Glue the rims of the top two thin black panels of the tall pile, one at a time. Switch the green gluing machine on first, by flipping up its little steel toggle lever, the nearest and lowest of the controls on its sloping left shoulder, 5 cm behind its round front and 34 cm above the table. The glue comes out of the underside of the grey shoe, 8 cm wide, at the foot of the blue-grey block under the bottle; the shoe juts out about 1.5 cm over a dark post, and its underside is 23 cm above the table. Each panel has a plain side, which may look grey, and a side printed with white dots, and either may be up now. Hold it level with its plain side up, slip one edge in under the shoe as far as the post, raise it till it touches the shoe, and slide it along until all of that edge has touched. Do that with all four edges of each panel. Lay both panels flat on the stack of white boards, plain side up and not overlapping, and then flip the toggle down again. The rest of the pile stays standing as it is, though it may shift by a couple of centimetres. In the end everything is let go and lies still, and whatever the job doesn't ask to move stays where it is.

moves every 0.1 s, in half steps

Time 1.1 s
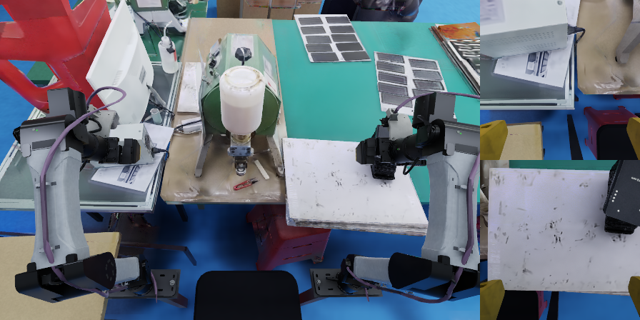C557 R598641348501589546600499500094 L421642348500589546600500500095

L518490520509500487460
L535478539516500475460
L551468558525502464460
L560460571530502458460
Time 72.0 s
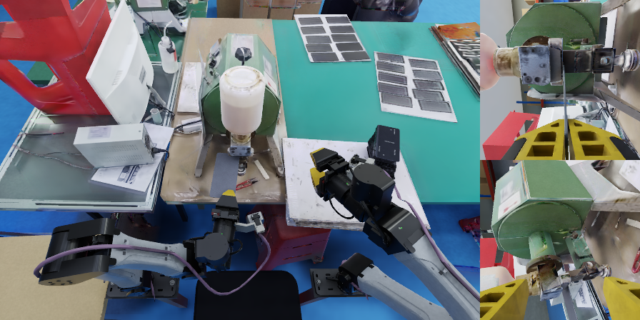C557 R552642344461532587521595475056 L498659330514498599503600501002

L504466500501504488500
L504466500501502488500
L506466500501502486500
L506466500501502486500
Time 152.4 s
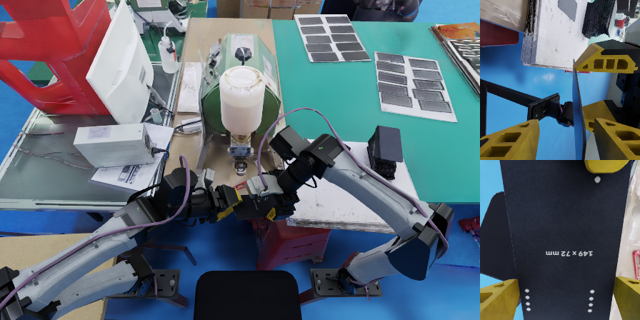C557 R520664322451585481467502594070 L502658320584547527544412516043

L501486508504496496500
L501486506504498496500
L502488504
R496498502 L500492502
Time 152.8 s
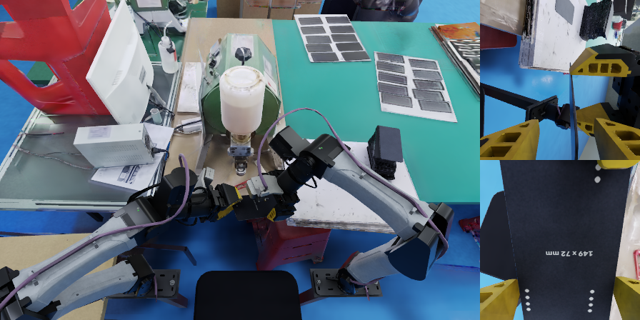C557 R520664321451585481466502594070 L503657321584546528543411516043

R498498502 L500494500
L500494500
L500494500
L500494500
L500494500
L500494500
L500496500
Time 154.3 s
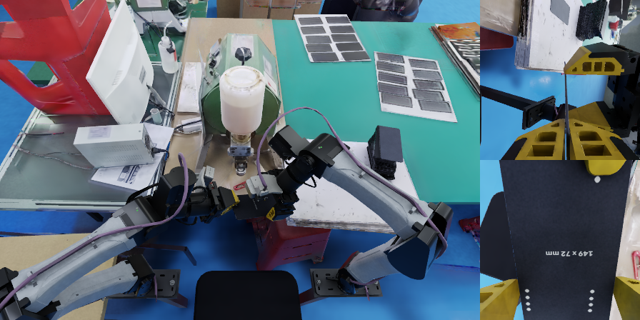C557 R519664322451585481466502594070 L503656321585544529541410514002

L498506498
L498508498
L498506498
L498506500
L498506500
L498506498
L500506498
L500506498
L498506500
L498506500
L498506500
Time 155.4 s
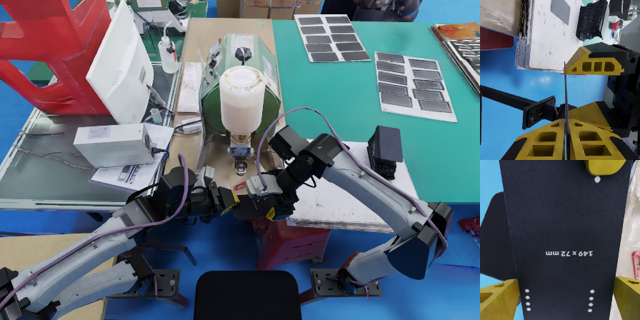C557 R519664322451585481466502594070 L503656321585544529542410515002

L500506500
L500506500
L500504500
L500504500
L500504500
L500504500
L500504500
L500504500
L500504500
L500504500
L500504500
L500504500
L500504500
L500504500
L500504500
L500504500
L498504500
L498504500
R500498498500500500519
R500498498500500500519 L500504500
R500498500500502502512
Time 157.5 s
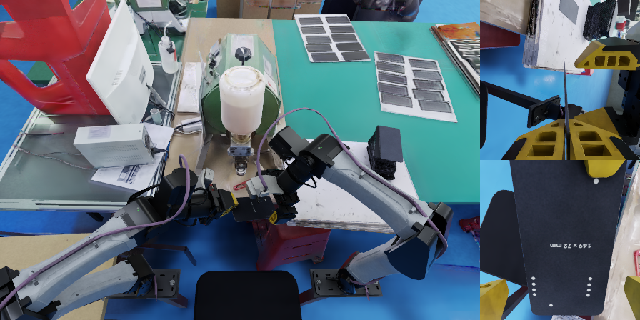C557 R520664321452585480466502594088 L502659320583548528545412517002

R496498502 L504482502504500494500
R496498504 L506476502507502493500
R492498503 L506476502507502493500
R494498503 L506476502507502493499
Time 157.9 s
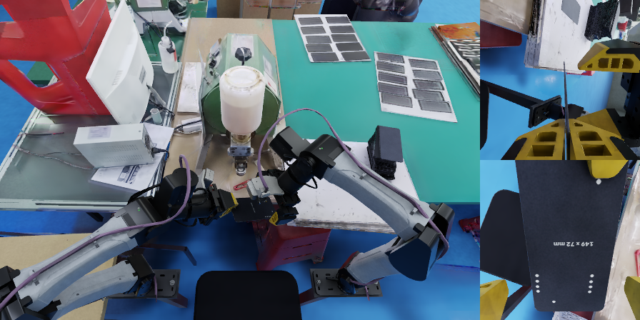C557 R520664321452585481466502594088 L502659321583548528545412517002

R494498503 L506478502507500493499
R507478507 L504480502504500494499
R519460510 L502484502
R525448512496508506500 L502490500
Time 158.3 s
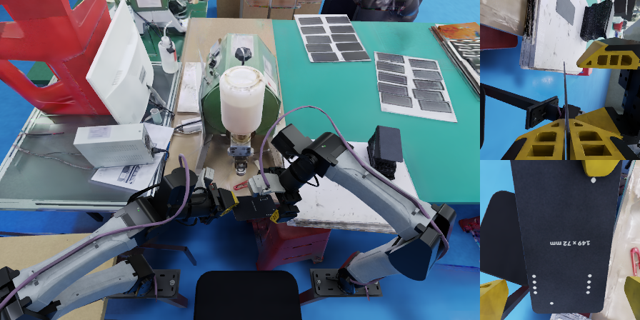C557 R521661323450585482468501595088 L502658321584546528543411516002

R527448512491512509500 L502492500
R526466504483520515500 L480496502505502490499
R522472502478528520500 L459500505507504483499
R518474499476534524500 L443510505510508477499
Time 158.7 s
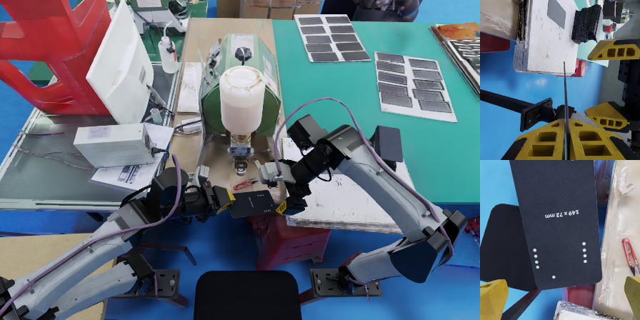C557 R526657325443581484480505598088 L498655322587539532536408513002

R512480501474540526500 L442526499510514479499
R507482509474542528500 L451530492508520479499
R505480512475542530500 L453524488510522477499
R505478516475542532500 L453520484512524475499
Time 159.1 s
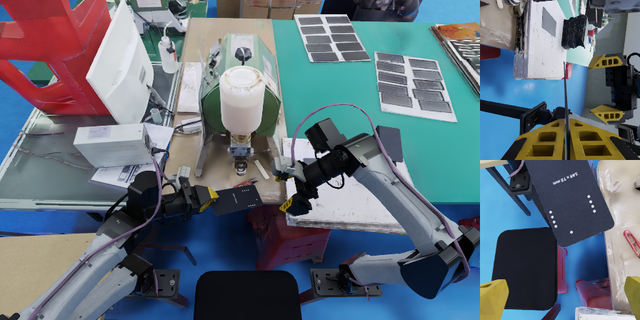C557 R530655326432572489501515599088 L487658325590527533525404509002

R502476518477542532500 L453516482512524475499
R502476520477544532500 L474512478550532496499
R502474520477544532500 L494508475591538516499
R504474522477544532468 L508506475624540532499
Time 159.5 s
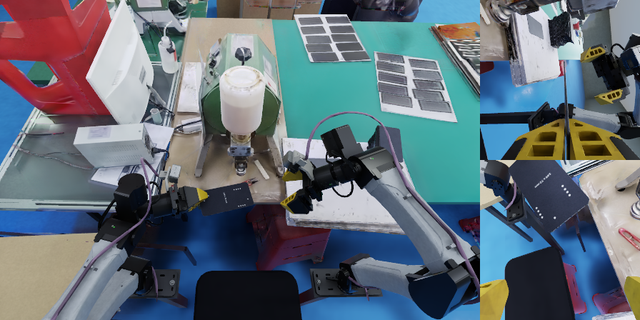C557 R532654327421562499521527594080 L482658325594516530523404481002

R504472524477544532468 L508514481637536538499
R506474527477544532484 L505520486645532542499
R506474527477544532500 L503522490647528542499
R508472529479544532500 L501522492649528544499
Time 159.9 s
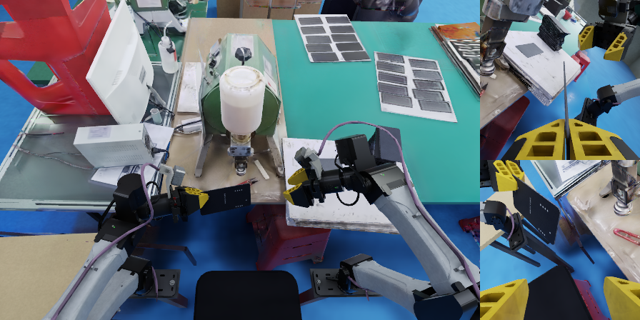C557 R535653329415552512537542583057 L482657325595515528531446422002

R510470529479544532500 L501524490651528545499
R509470531479544530500 L501524490651528545499
R511470533479544530500 L503524490651528545499
R513472533481544531500 L503524492651528545499
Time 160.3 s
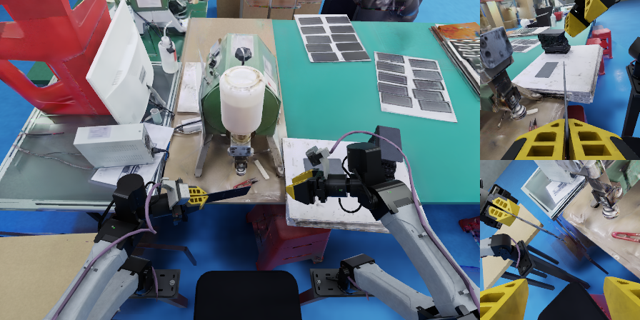C557 R537651331413542525547557568057 L482656324595514528525521405002

R517474536482548529500 L503526492649526544499
R519472538482550529500 L501526492649526544499
R519470542482550527500 L501528490649526546499
R521472542482552527500 L503528490647526546499
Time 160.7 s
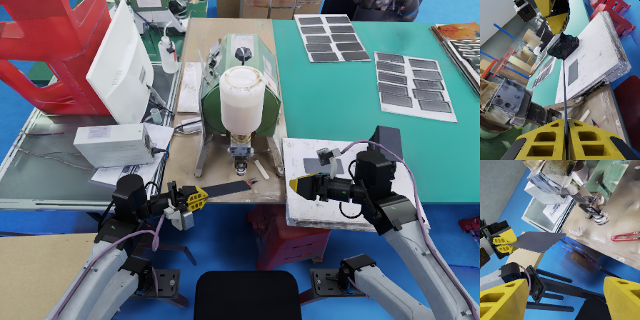C557 R539649333415536540552570549057 L482656324595513528504584447002

R523474542482552527500 L503530492647526546499
R525476540482554527500 L503530492601520535499
R523474538484552527500 L501530492558514521499
R523474538484552527500 L502532496525510508499
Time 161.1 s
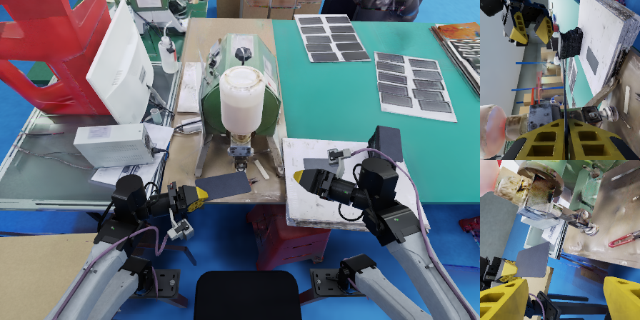C557 R543648336423532555553581527057 L482656324595512528488599498002

R525474538484554527500 L502536502510508499499
R527474540484554529500 L501540506502510494499
R529474539484556529500 L501536510499510490499
R531476539484556529500 L501528512499508488499
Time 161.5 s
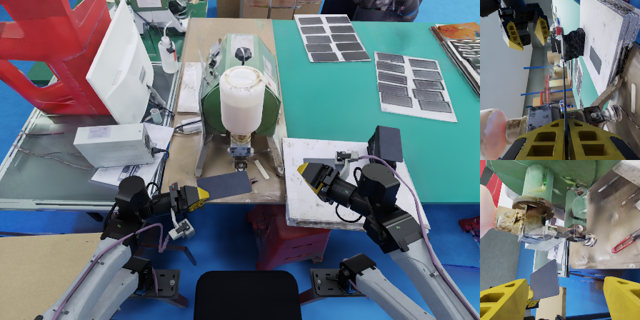C557 R545646338433531567546588506057 L483659326596508526490599504002

R533474537484556527500 L501522510499508486499
R535472537486558527500 L499518508499508486499
R537470537486558527500 L499516508497508488499
R537466535486558529500 L499516508497508488499
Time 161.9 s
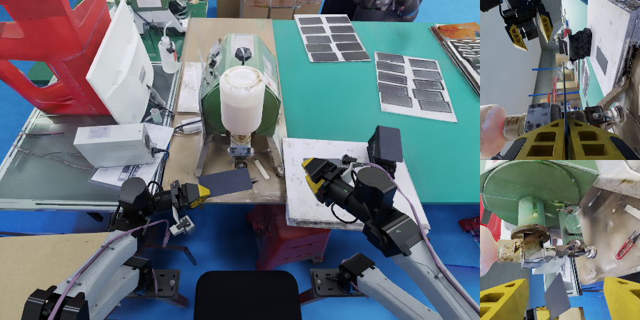C557 R548646340446532578535593487057 L483661329597502523496600506002

R539462535484560529500 L498516506497508490499
R532466529490546521500 L498516506497508490499
R526472522497532514500 L497514508499508492499
R521478516501522506500 L497514510497508494499
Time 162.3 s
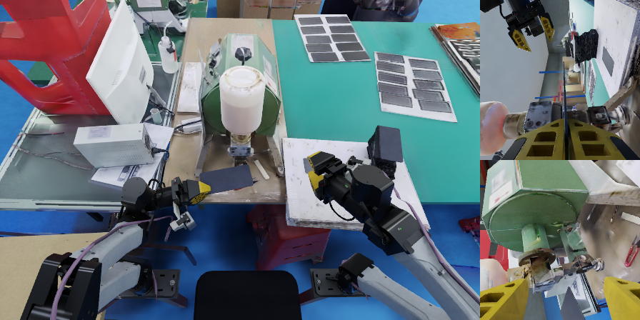C557 R551644343457534584524594474057 L483662332598497520502600508002

R513478513504514504500 L495514512494508496499
R509476511506510502500 L495510512494508498499
R507474511508508503500 L495508508492506497499
R505476508506506500500 L497504508494506500499
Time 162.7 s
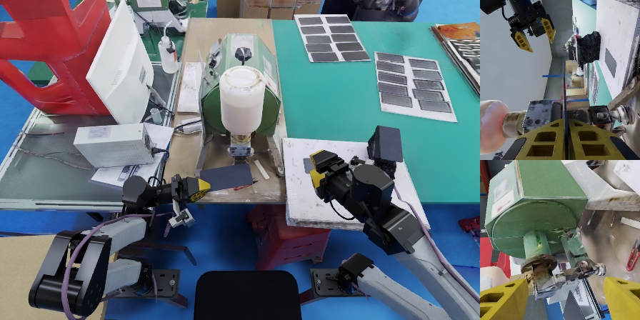C557 R552643344461533586522594473057 L483662334598495517504599510002

R501482506506504500500 L497508512492506499499
R500488504 L497510516488506501499
R498496502 L497514518486506501499
R498496502 L497514510488504501499
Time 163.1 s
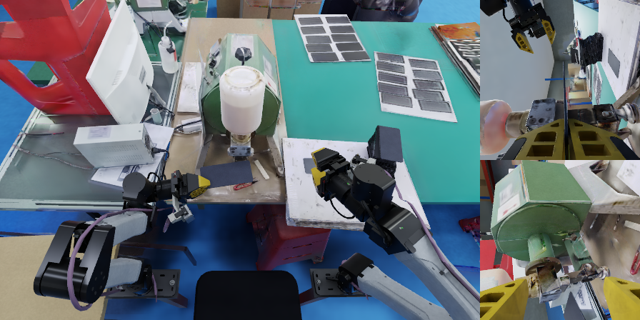C557 R552642344462532587521594474057 L483661336599494514504599512002

L498516506486504501499
L498518502486502501499
L496518502486500501499
L496518504486500501499
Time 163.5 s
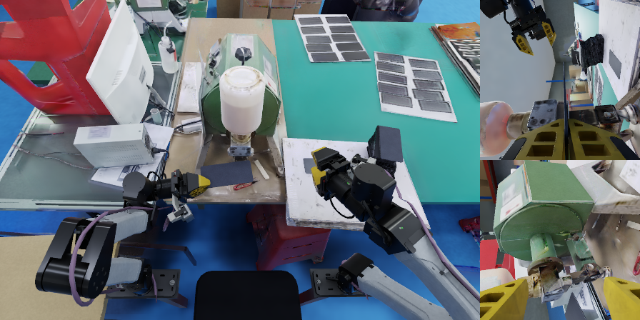C557 R552641344462531587521595475057 L483660336599494513505599512002

L498520504484500501499
L498518502486500501499
L498514500490500501499
L498510498492500501499
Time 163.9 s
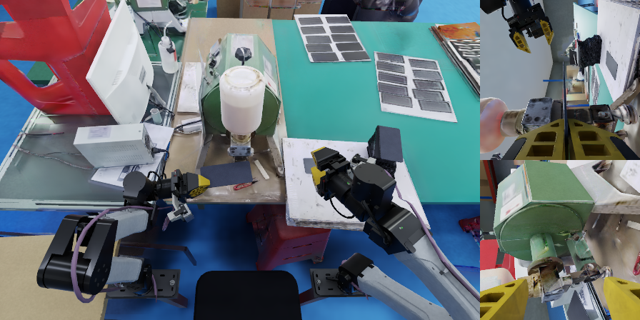C557 R552641344462531587521595475057 L483662337599495513504600508002

L500508498494500501499
L500506498
L500504498
hold
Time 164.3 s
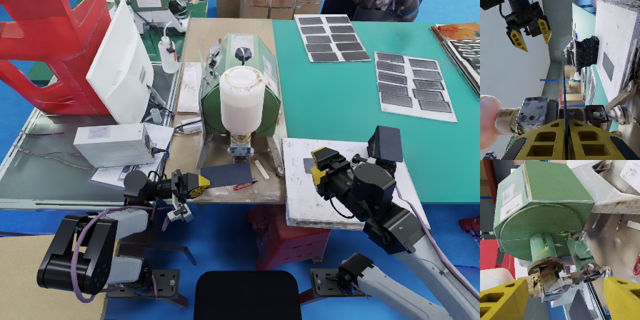C557 R552641344462531587521595475057 L483663337599496513504600504002

hold
hold
hold
hold
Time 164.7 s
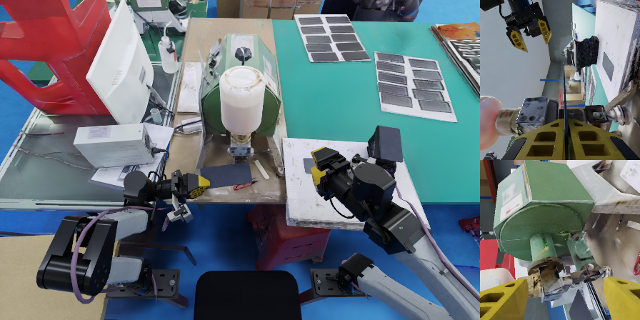C557 R552641344462531587521595475057 L483663337599496513504600505002

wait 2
L500500504
L501500512
L501500514
L500498520
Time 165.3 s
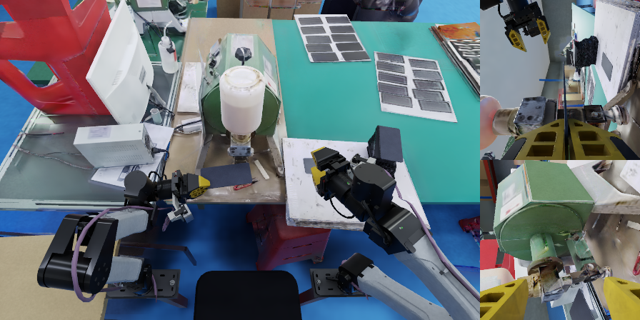C557 R552641344462531587521595475057 L483664337599496513504600504002

L500494524
L500490524
L500490524
L500492524
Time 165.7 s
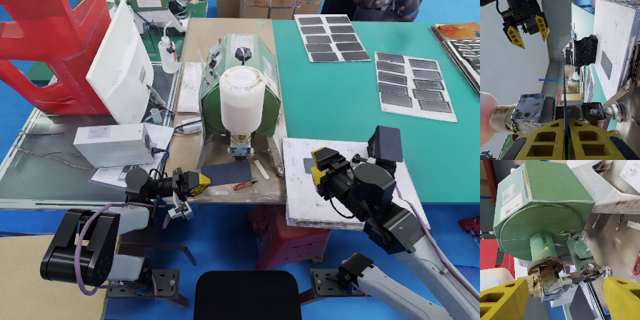C557 R552641344462531587521595475057 L483664339599496513504600504002

L500492524
L500492524
L500490524
L500490526
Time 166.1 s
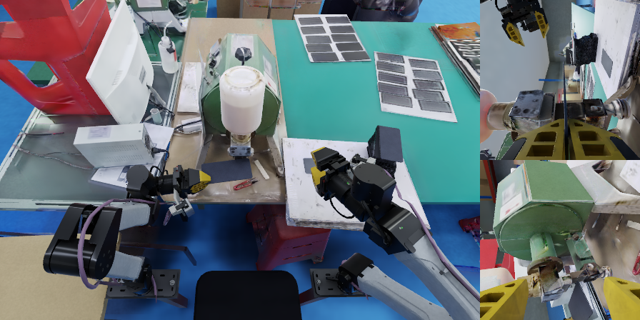C557 R552641344462531587521595475057 L483664342599496513504600504002

L500492528
L500492528
L500492528
L498492528
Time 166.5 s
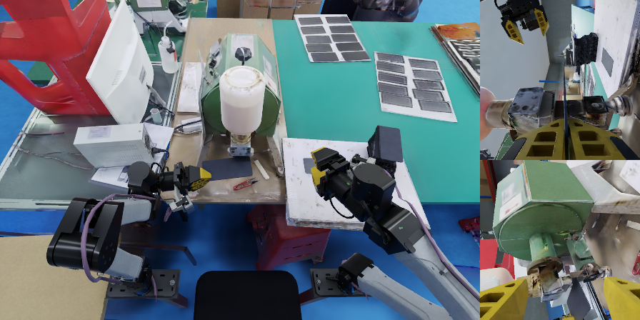C557 R552641344462531587521595475057 L483664344599496512503600505002

L497492532
L497492536
L497492538500494498499
L500500500500500500499
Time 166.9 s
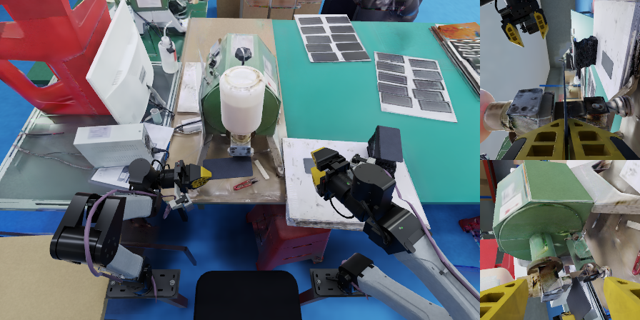C557 R552641344462531587521595475057 L483664345600497508503600506002

L500500500500500500499
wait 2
L500498502
L500498498
L500498496
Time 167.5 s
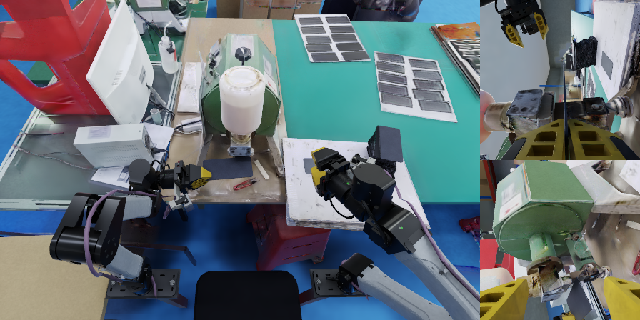C557 R552641344462531587521595475057 L483664344600497508503600506002

L500500494
L500500496
hold
hold
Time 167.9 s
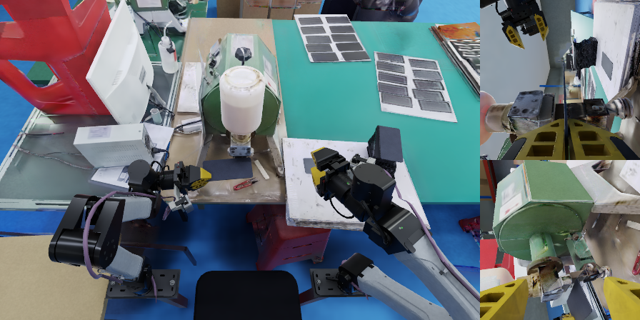C557 R552641344462531587521595475057 L483664343600497508503600506002

hold
L498498496498494498499
L497498492498490498499
L497496492498490498499
L498490498500492498499
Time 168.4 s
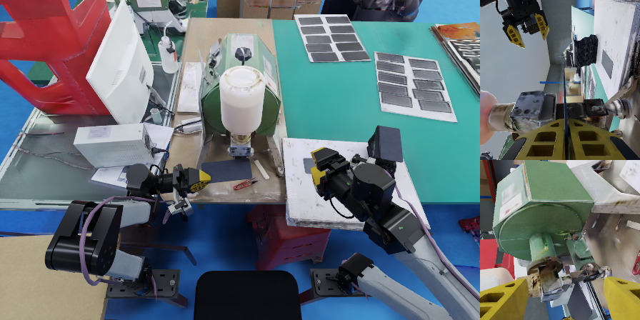C557 R552641344462531587521595475057 L483663342599496512503600506002

L500490504
L500490504
L500488504
L500486504
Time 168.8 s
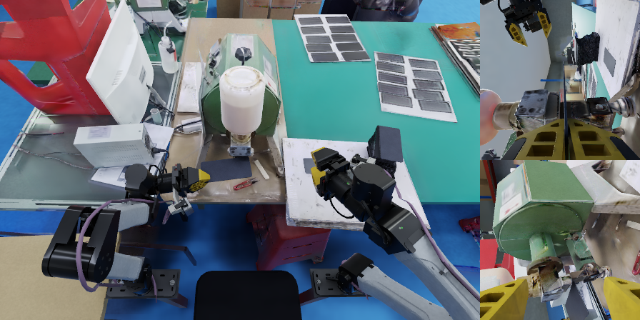C557 R552641344462531587521595475057 L482662341599496513504600506002

L502484504
L501482506
L501478508
L501476508
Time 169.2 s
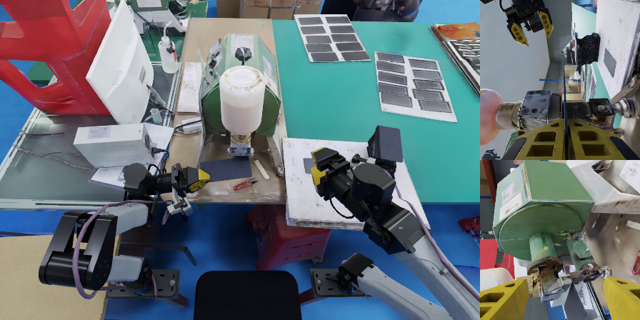C557 R552641344462531587521595475057 L482661341599496513503600505002

L501474510
L501474510
L501472510
L501468508
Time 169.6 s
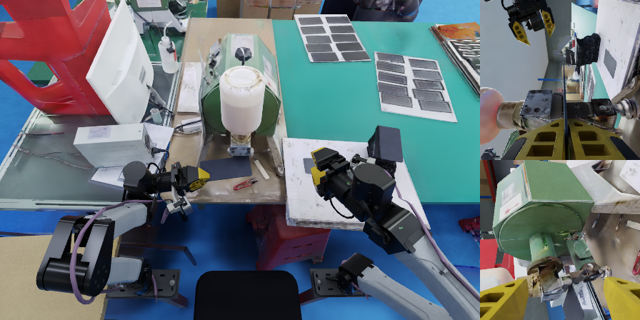C557 R552641344462531587521595475057 L482659341599497513503600502002

L501464508506500499499
L501466508508500499499
L501468508510500499499
L501470508512500499499
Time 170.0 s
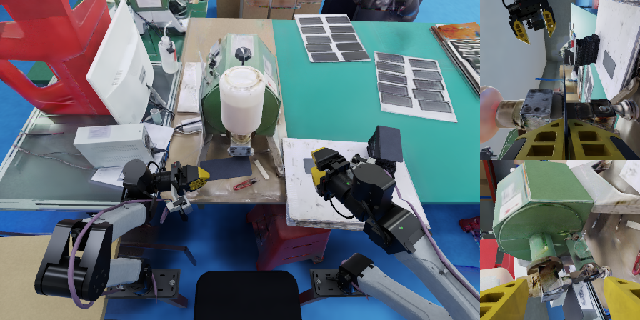C557 R552641344462531587521595475057 L482659341599497513503600499002

L501470508512500497499
L501470508514500497499
L501472508514500497499
L500500500500500500499
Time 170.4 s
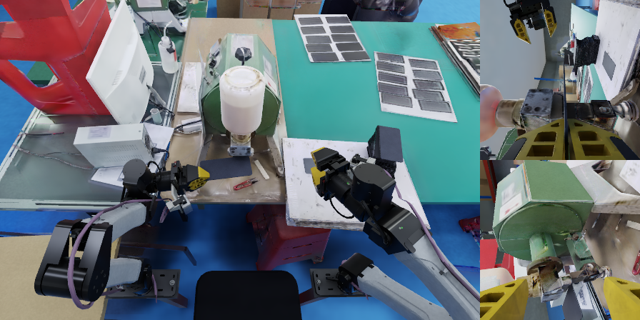C557 R552641344462531587521595475057 L482659341599497513503600497002

L500500500
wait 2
L504502502508500499500
L507506507516500499500
L517504507518500499500
L525502508514498499500
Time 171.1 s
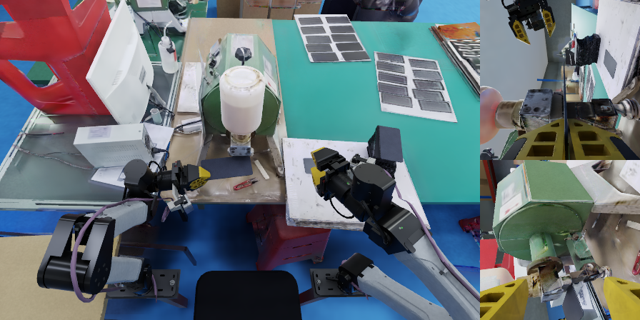C557 R552641344462531587521595475057 L483659342599497513503600502002

L534498507510498501500
L537498509506498502500
L539498509506498502499
L539498509
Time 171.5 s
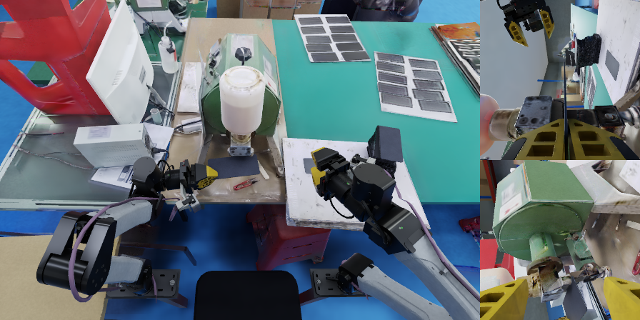C557 R552641344462531587521595475057 L489659342599497513502600503002

L540498507504498502499
L539498509
L539498511504496502499
L539498511504496502500
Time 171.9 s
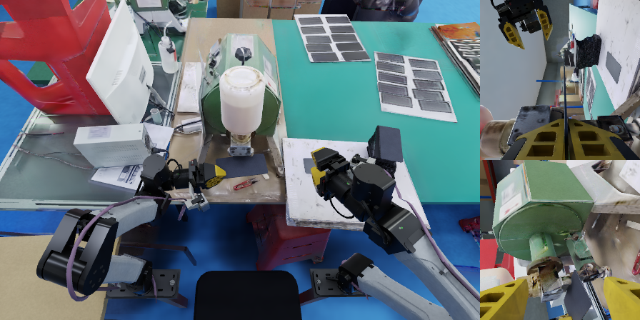C557 R552641344462531587521595475057 L495659343599498513501600503002

L539498509504498502500
L539498509506498502500
L539498509506498502500
L539500509
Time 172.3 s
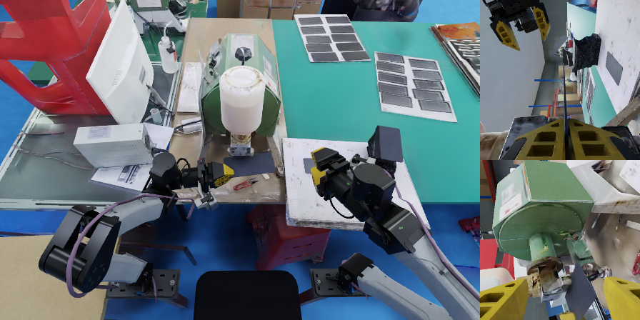C557 R552641344462531587521595475057 L500659344599500514500600503002

L539498509504500502499
L541500509
L538498507
L534500507504500502499
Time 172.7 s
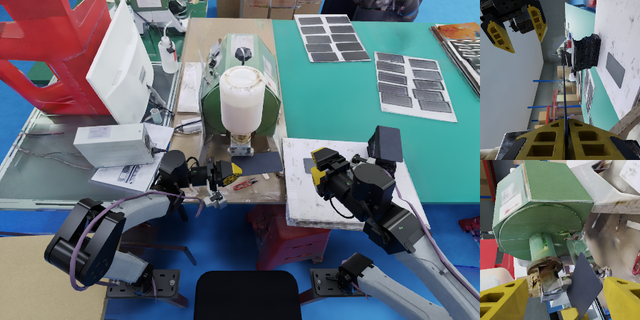C557 R552641344462531587521595475057 L506659345599501513498600503002

L528500504
L520498504
L520498506
L520498506
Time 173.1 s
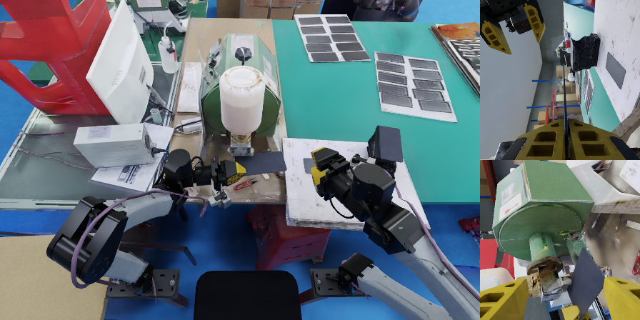C557 R552641344462531587521595475057 L509659346599502514497600504002

L524498504
L524498502
L518500499
L514498497
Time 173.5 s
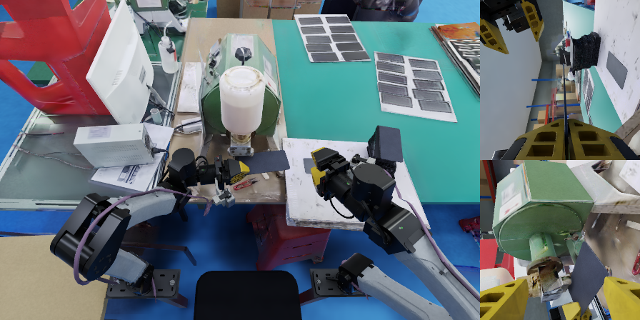C557 R552641344462531587521595475057 L511659346599502515497600504002

L508500497
L508500497
L508500497
L508498497
